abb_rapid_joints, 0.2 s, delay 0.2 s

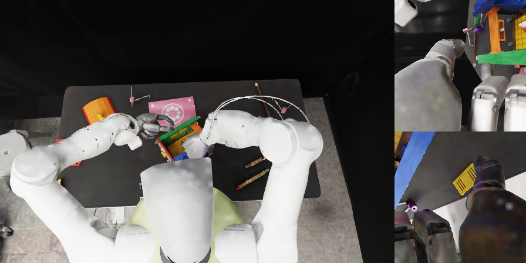R joints 131 -9 -64 103 -115 -40 30, 325 -42 157, 11 2 -99, 38 -92 2, 86, tips -54 -44 203, -51 -142 202, -20 -74 103, 1 -77 96, 20 -84 87. L joints 108 -46 -44 95 -2 9 -5, 440 59 186, -28 -90 -32, 64 7 -76, 35, tips -47 71 200, -44 114 200, -20 74 102, 0 76 96, 18 82 86. Camera 58 -20 1217, 33 -2 -94, -3 -100 1
T_ROB_R: MoveAbsJ [131.3,-9.2,-63.8,102.8,-114.6,-40.2,29.5], vmax, fine, tool0;
T_ROB_R: g_MoveTo 85.9;
T_ROB_R: Set_thumb [-53.5,-43.6,202.8];
T_ROB_R: Set_index [-51.1,-141.9,201.5];
T_ROB_R: Set_middle [-19.8,-74.2,102.7];
T_ROB_R: Set_ring [0.9,-77.1,96.3];
T_ROB_R: Set_little [20.2,-84.1,86.8];
T_ROB_L: MoveAbsJ [108.3,-46.2,-44.5,95.2,-2.5,9.3,-4.5], vmax, fine, tool0;
T_ROB_L: g_MoveTo 34.5;
T_ROB_L: Set_thumb [-46.7,71.0,200.1];
T_ROB_L: Set_index [-44.1,114.0,200.0];
T_ROB_L: Set_middle [-19.7,73.8,101.6];
T_ROB_L: Set_ring [0.2,75.7,96.3];
T_ROB_L: Set_little [17.6,81.8,86.1];

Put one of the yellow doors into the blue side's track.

T_ROB_R: MoveAbsJ [129.5,-8.8,-64.5,104.3,-115.7,-39.6,27.7], vmax, fine, tool0;
T_ROB_R: g_MoveTo 87.8;
T_ROB_R: Set_thumb [-53.3,-44.0,202.9];
T_ROB_R: Set_index [-50.8,-141.3,201.6];
T_ROB_R: Set_middle [-19.7,-74.1,102.8];
T_ROB_L: g_MoveTo 35.9;
T_ROB_L: Set_thumb [-46.7,71.3,200.0];
T_ROB_L: Set_index [-43.9,113.4,199.8];
T_ROB_L: Set_middle [-19.6,73.7,101.6];
